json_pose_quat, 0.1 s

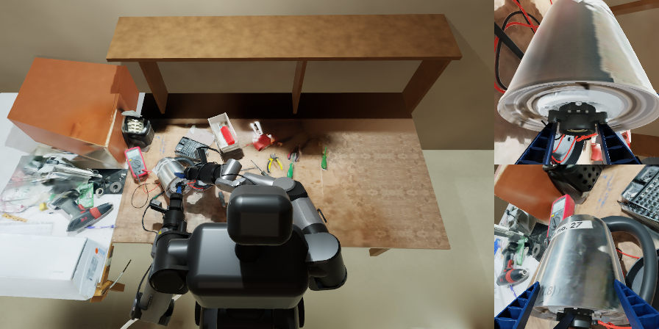R 436 305 133, 32 79 -52, 45 -61 -65, 82. L 379 322 85, 95 7 -32, 32 -10 94, 40. Camera -158 -20 1359, 46 3 -89, 2 -100 -2
{"right": {"position": [0.436, 0.305, 0.133], "rotation": [0.420, -0.861, -0.138, -0.251], "gripper": 0.082}, "left": {"position": [0.379, 0.322, 0.085], "rotation": [0.371, 0.588, 0.559, 0.452], "gripper": 0.040}}

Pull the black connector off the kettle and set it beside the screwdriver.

{"right": {"position": [0.432, 0.304, 0.128], "rotation": [0.416, -0.864, -0.140, -0.247]}, "left": {"position": [0.376, 0.320, 0.086], "gripper": 0.000}}
